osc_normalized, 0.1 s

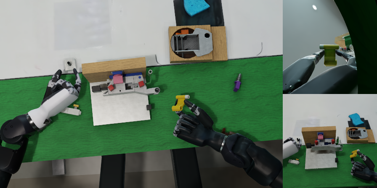R 425 -100 95, 71 45 54, 10 69 -71, 23, tips 6 96 172, 8 139 186, -6 94 121, -25 98 124, -43 98 120. L 532 228 67, 96 1 -27, 2 -100 5, 34, tips 5 114 164, 5 171 168, 14 113 108, 34 116 106, 51 119 104. Camera 306 23 1218, 13 -1 -99, -5 -100 0

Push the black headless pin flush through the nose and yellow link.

[0.000, 0.000, 0.000, 0.000, 0.000, 0.000, 1.00, 0.000, 0.000, 0.000, 0.000, 0.000, 0.000, 0.000, 0.000, 0.000, 0.000, 0.000, 0.000, 0.000, 0.000, 0.000, 0.008, -0.007, -0.013, 0.004, -0.004, 0.000, 0.30, 0.000, 0.000, 0.000, 0.000, 0.000, 0.000, 0.000, 0.000, 0.000, 0.000, 0.000, 0.000, 0.000, 0.000, 0.000]
